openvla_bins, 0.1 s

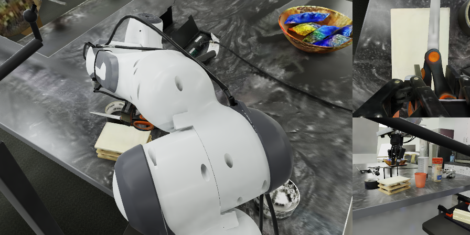R -144 1 962, -23 68 69, 23 -65 72, 37. Camera 856, 1 -67 -74

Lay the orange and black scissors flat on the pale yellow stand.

126 129 128 128 128 128 0
